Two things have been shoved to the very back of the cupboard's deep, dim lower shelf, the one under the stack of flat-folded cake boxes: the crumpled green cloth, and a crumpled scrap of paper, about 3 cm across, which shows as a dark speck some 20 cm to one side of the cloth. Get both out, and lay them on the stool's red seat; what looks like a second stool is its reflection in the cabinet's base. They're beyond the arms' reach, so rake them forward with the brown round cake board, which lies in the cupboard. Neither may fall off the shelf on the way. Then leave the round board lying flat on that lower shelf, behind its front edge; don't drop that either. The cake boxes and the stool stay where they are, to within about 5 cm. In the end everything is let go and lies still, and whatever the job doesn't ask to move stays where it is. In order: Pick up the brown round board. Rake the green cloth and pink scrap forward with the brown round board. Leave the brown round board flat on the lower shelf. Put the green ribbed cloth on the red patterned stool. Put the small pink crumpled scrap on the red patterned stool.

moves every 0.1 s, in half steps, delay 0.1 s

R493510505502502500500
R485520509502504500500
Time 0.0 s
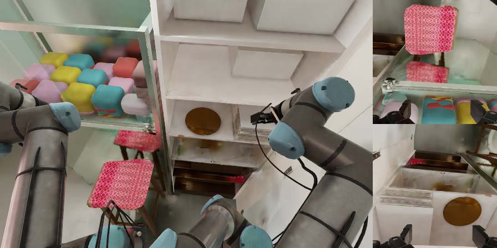C550 R579627354499588548400498501087 L384631355501589545400500502087

R466548523506510499500
R447574533508514497500
R421608549513520495500
R402632561515526495500
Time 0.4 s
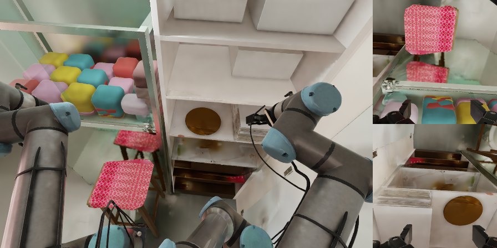C550 R575634357501587550400499505087 L384631355501589545400500502087

R389650570518528496500
R380662573518532496500
R374668574520532496500
R372670574521532494500
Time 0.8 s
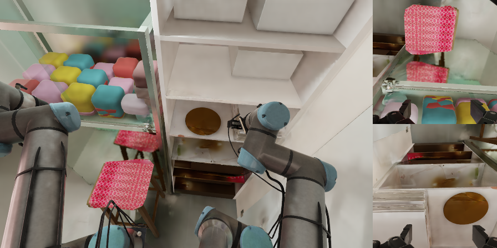C550 R562652366510583555401500517087 L384631355501589545400500502087

R374668580523532494500
R377666587523530494500
R384662601523528494500
R393658614523526494500
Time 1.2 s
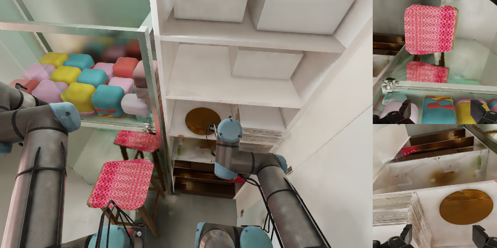C550 R548672377520578560405501530087 L384631355501589545400500502087

R405648633523522494500
R417640651521518494500
R433624670521512494500
R448614684521508494500
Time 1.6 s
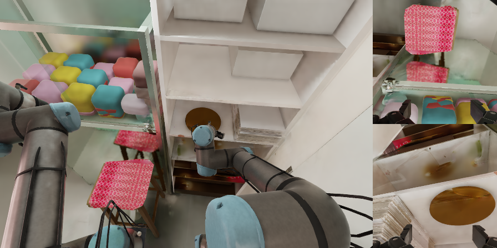C550 R537690393527571564408501538087 L384631355501589545400500502087

R462602687519504494500
R470592686519502494500
R478578667515502493500
R482566647513500495500
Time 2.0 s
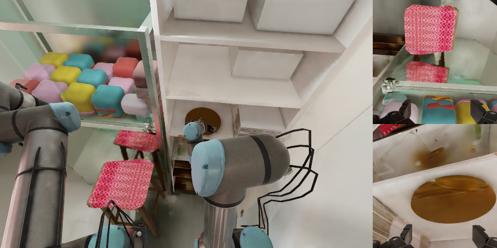C550 R532701416530566569408500540087 L384631355501589545400500502087

R487550611511500495500
R490536583506500497500
R495524554
R497514532
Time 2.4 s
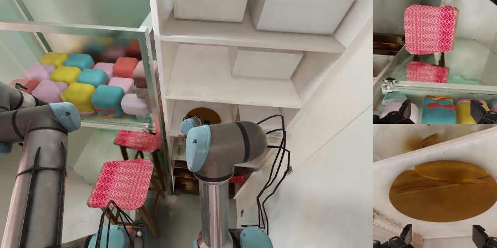C550 R531707429531562572408500540087 L384631355501589545400500502087

R498508518
R499504508
R500502504
hold
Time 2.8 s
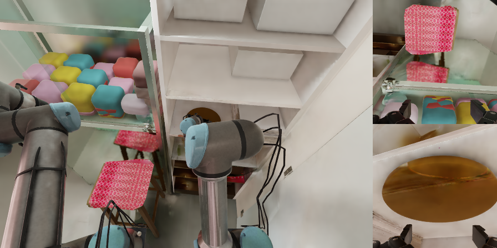C550 R531708431531562572408500540087 L384631355501589545400500502087

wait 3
R501502510498500498500
R504504520496500496500
R511514555491500491500
R516522584485500487500
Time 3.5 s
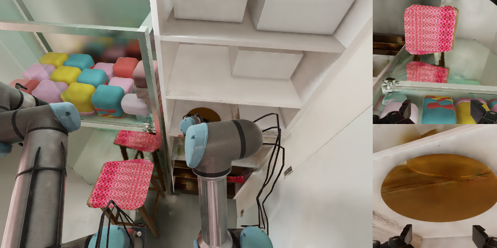C550 R531709433532562571408502540087 L384631355501589545400500502087

R524532623480502480500
R529540654474502473500
R520546667474502473500
R510548670476502476500
